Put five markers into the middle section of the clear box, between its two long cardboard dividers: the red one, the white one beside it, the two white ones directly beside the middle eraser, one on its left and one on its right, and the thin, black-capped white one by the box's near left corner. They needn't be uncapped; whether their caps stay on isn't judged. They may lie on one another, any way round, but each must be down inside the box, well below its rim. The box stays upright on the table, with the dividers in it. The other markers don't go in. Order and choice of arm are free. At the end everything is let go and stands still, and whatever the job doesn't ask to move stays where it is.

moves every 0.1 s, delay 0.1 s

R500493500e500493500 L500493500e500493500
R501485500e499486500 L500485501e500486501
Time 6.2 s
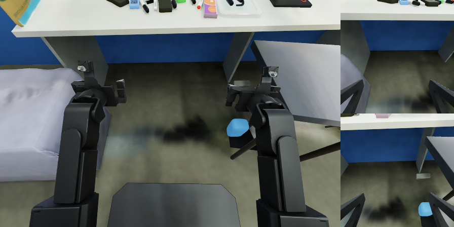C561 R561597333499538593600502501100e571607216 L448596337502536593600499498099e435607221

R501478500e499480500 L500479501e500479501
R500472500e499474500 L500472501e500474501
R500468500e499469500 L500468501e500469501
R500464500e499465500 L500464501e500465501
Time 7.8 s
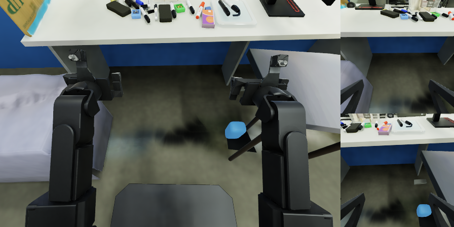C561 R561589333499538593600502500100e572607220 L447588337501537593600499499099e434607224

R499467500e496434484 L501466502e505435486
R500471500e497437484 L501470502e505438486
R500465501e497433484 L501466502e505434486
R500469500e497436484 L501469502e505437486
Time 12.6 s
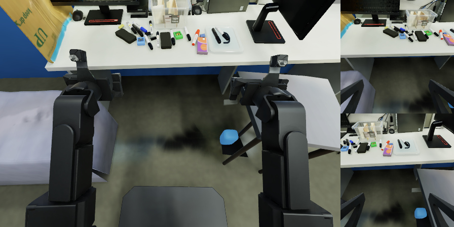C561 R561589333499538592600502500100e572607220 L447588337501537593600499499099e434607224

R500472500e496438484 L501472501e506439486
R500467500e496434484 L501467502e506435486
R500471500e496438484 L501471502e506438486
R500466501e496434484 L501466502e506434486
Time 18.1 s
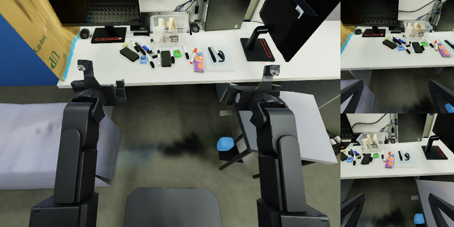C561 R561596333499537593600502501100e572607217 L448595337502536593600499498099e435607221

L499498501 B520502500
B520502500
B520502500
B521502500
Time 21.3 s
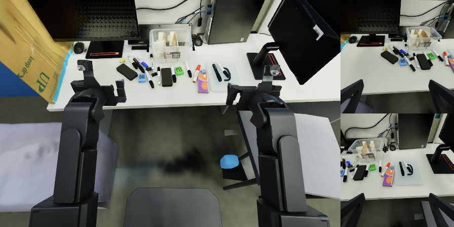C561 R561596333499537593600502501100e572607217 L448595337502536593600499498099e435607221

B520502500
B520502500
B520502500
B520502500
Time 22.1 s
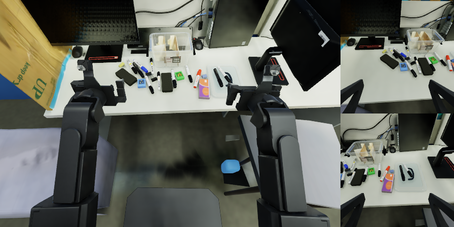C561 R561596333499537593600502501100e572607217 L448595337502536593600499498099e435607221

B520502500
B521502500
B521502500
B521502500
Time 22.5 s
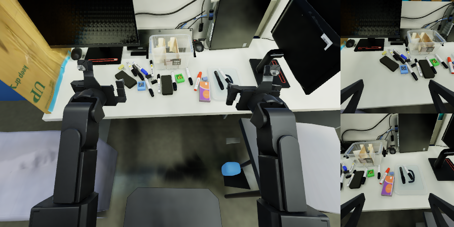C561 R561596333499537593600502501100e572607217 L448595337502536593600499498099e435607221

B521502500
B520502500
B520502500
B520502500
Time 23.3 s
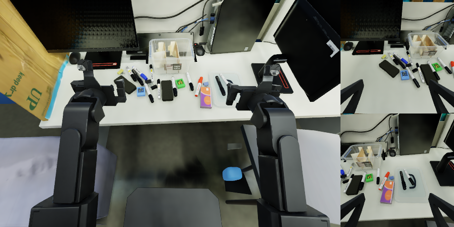C561 R561596333499537593600502501100e572607217 L448595337502536593600499498099e435607221

B520502500
B520502500
B520502500
B521502500
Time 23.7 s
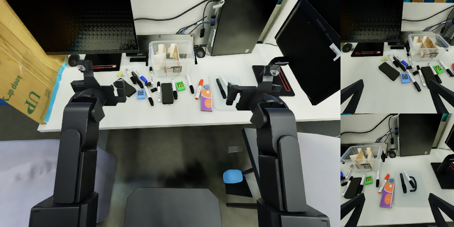C561 R561596333499537593600502501100e572607217 L448595337502536593600499498099e435607221

B521501500
B521501500
B521502500
B520502500
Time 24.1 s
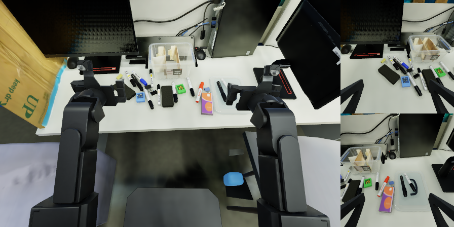C561 R561596333499537593600502501100e572607217 L448595337502536593600499498099e435607221

B520502500
B520502500
B520502500
B520502500
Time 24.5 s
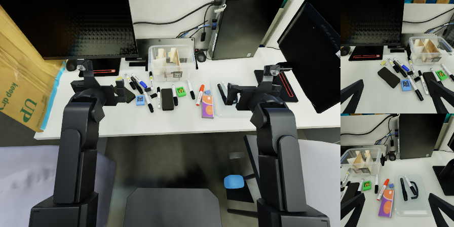C561 R561596333499537593600502501100e572607217 L448595337502536593600499498099e435607221

B520502500
B520502500
B520502500
B520502500
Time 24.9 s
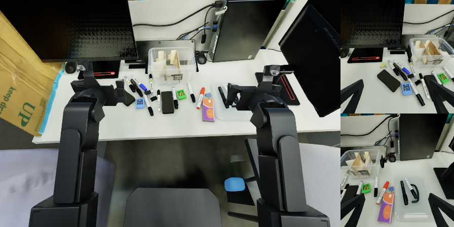C561 R561596333499537593600502501100e572607217 L448595337502536593600499498099e435607221

B520502500
B520502500
B521502500
B521502500
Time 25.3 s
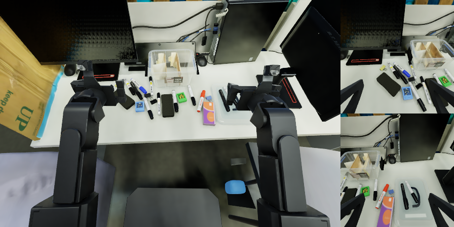C561 R561596333499537593600502501100e572607217 L448595337502536593600499498099e435607221

B521502500
B520502500
B520502500
B520502500
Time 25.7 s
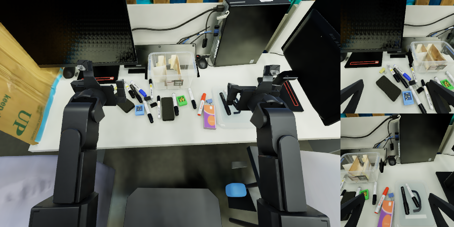C561 R561596333499537593600502501100e572607217 L448595337502536593600499498099e435607221

B520502500
B520502500
B520502500
B520502500
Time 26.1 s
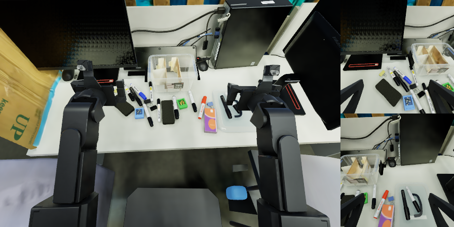C561 R561596333499537593600502501100e572607217 L448595337502536593600499498099e435607221

B520502500
B521502500
B521502500
B521501500
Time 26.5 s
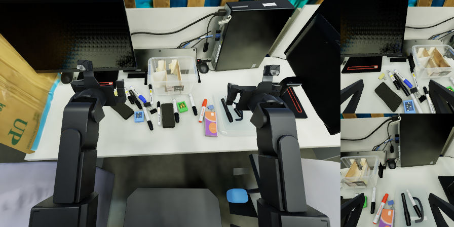C561 R561596333499537593600502501100e572607217 L448595337502536593600499498099e435607221

B520501500
B520502500
B520502500
B520502500
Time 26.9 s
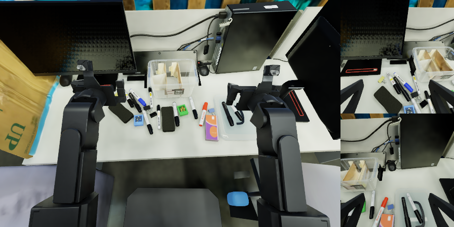C561 R561596333499537593600502501100e572607217 L448595337502536593600499498099e435607221

B520502500
B520502500
B520502500
B520502500
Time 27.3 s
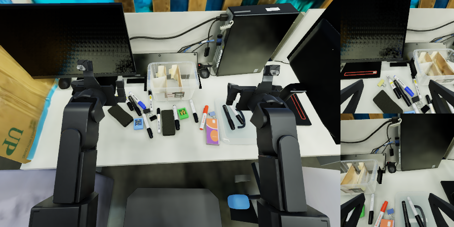C561 R561596333499537593600502501100e572607217 L448595337502536593600499498099e435607221

B521502500
B521502500
B521502500
B521502500
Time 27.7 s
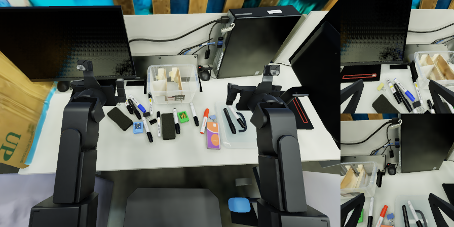C561 R561596333499537593600502501100e572607217 L448595337502536593600499498099e435607221

B520502500
B520502500
B520502500
B520502500
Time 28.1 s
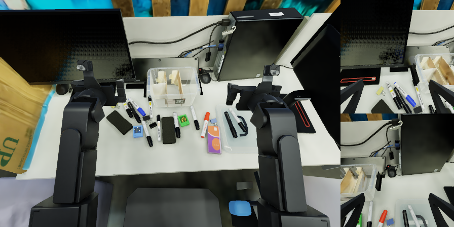C561 R561596333499537593600502501100e572607217 L448595337502536593600499498099e435607221

B520502500
B515501500
B510501500
B506501500
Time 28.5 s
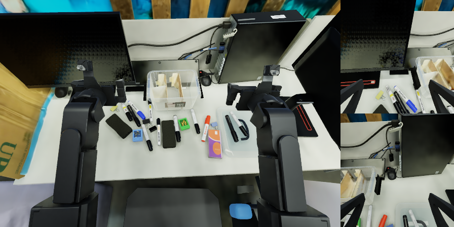C561 R561596333499537593600502501100e572607216 L448595337502536593600499498099e435607220

hold
hold
hold
R494507499497499500460 L500499500500500500460
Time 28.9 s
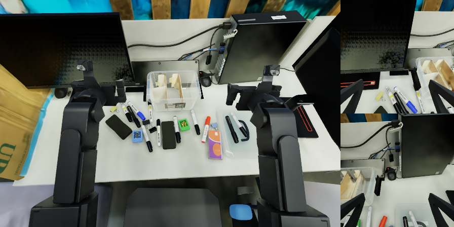C561 R561596333499537593600502501100e571607217 L448595337502536593600499498099e435607221

R488515497493498500460 L500499500500500500460
R480524495489496501460 L500499500500500500460
R475532494487495501463 L500499500500500500460
R476531495488495501479 L500499500500500500469
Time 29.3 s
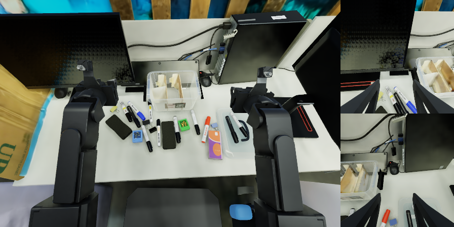C561 R556602332495547588600504503036e570608217 L448595337502536593600499498034e435607221

R476532494488495500493 L500499500500500500484
R475533494487495500500
R474534493486495501500
R474533494487495501500
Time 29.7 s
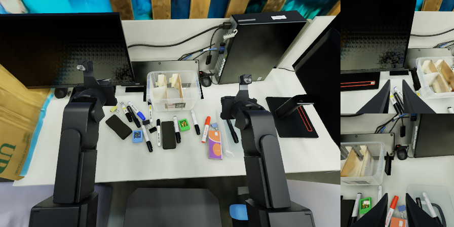C561 R548615329490562578600506508028e567608218 L448595337502536593600499498018e435607221

R475533494487495500500
R475534495487495500500e500499511
R483520499493497500500e504499510
R487521500494497499500
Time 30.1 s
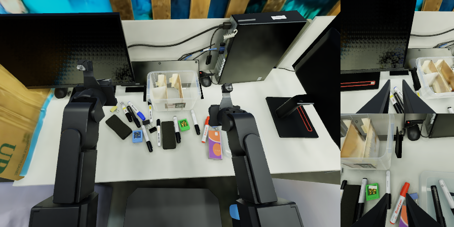C561 R539626326486573567599509511028e565608219 L448595337502536593600499498018e435607221

R488527498492497500500
R485534497491496500500
R487525498493497500500
R488521499495497500500
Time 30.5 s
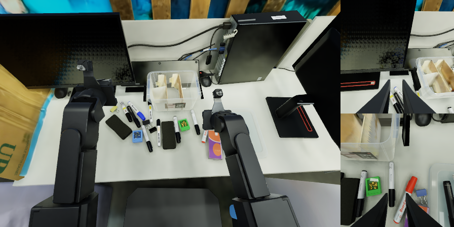C561 R536637325485579559599509513028e565608221 L448595337502536593600499498018e435607221

R489517502497498500500e505498510
R491518501496498500500e507498510
R494515500497497499500
R501513501498498498500
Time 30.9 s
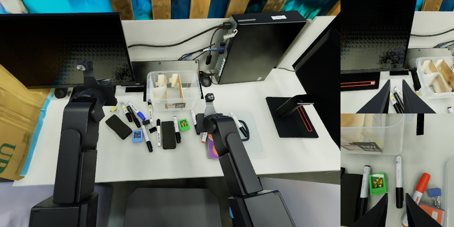C561 R531643325482581556598512514028e564608223 L448595337502536593600499498018e435607221

R502511500
R501509501498499499500
R501508501
R500508502e509498508
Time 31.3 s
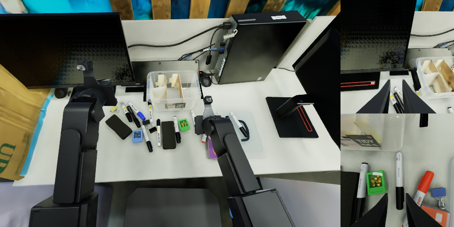C561 R531646324482582554598512514028e564608224 L448595337502536593600499498018e435607221

R500508501499498499500e509497508
R503506501499497497500
R507503502
R506501503
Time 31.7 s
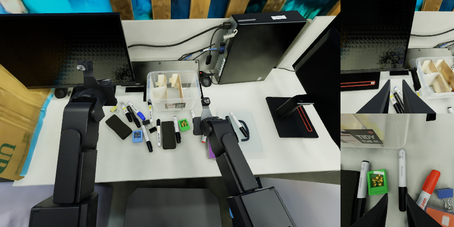C561 R529648324481583553598513515028e565608225 L448595337502536593600499498018e435607221

R505500503
R505500502
R505501502
R505500502
R503500501
hold
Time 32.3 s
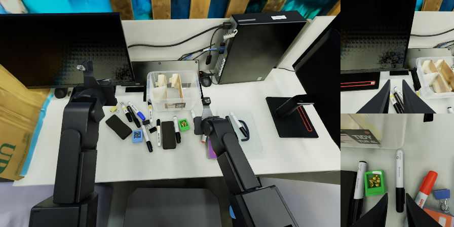C561 R531649324482583553598512515028e566608226 L448595337502536593600499498018e435607221

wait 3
R501507503
R502516505499500501500
R502521503
R503521501
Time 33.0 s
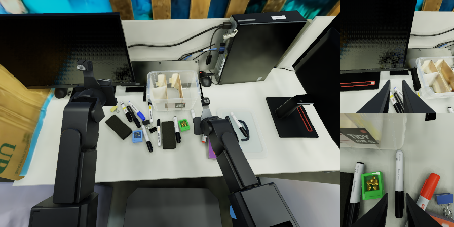C561 R531653326481583553598512516028e566608227 L448595337502536593600499498018e435607221

R503517499
R502515499
R501511500
R501510500
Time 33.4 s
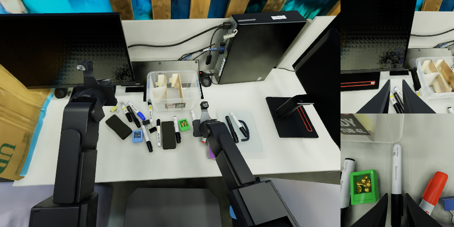C561 R531659326482583552598511516028e566608228 L448595337502536593600499498018e435607221

R501505500
hold
R500498501500501500495
R500498500500501500495
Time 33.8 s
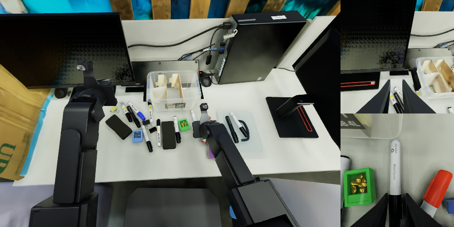C561 R531661326482584552598511516026e567608229 L448595337502536593600499498018e435607221

R499498500500501501493e503498501
R498498500501500501493e503498501
R499498500501499499493
R501499500500500499495
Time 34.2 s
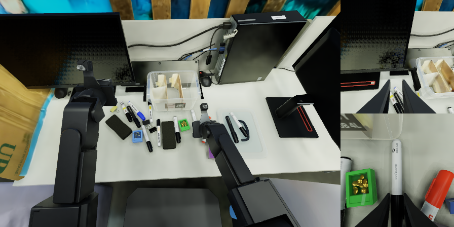C561 R531661326481583552598513515021e567608229 L448595337502536593600499498018e435607221

R500499500500500500495
R500488498500500500507 L505505496498500500500
R501479495 L510511492495500499500
R501468491502501499500 L517518487493500499500
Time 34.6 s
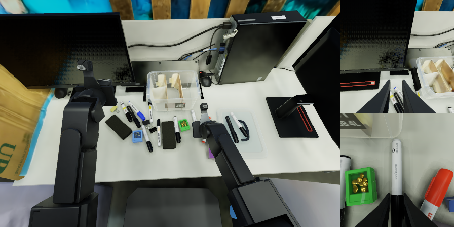C561 R531658326482584551598512515021e567608228 L448596337501538592600499499018e436607220

R500461488504501498500 L524524483491501498500
R498465484503501499500 L525524483491502497500
R498465485503501498500 L522521485492501498500
R499463486504502497500 L521521484492500499500
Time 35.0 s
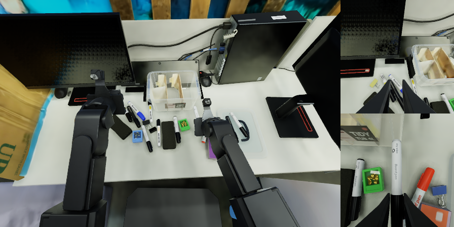C561 R532646322487584553599507513021e567608224 L454605331502548588600497499018e441608216

R497460484504501498500 L525525482491501498500
R495472487 L519519487493501498500e503499493
R490472494502501500500 L517519487492501498500e500498494
R487470496501503498500 L521522485491502499500
